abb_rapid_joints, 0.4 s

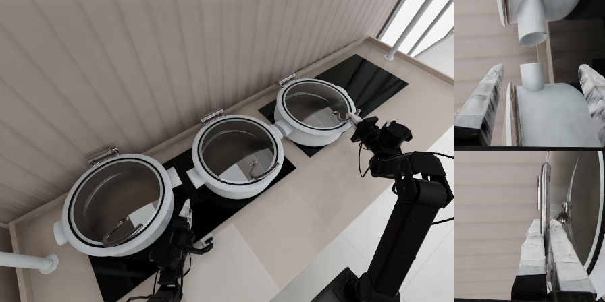R joints -50 124 -62 -64 32 93, 429 -688 168, 95 -31 -9, -9 2 -100, 8. L joints -33 136 -65 -67 -9 94, 482 -11 85, 73 -66 -15, -12 10 -99, 70. Camera 239 2 768, 45 -30 -84, -55 -83 0
T_ROB_R: MoveAbsJ [-50.2,124.1,-62.4,-63.9,31.7,92.7], vmax, fine, tool0;
T_ROB_R: g_MoveTo 7.9;
T_ROB_L: MoveAbsJ [-33.5,135.7,-65.2,-67.4,-8.5,93.8], vmax, fine, tool0;
T_ROB_L: g_MoveTo 69.7;

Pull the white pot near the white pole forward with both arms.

T_ROB_R: MoveAbsJ [-51.9,124.0,-62.0,-62.9,31.8,92.4], vmax, fine, tool0;
T_ROB_R: g_MoveTo 35.3;
T_ROB_L: g_MoveTo 70.3;
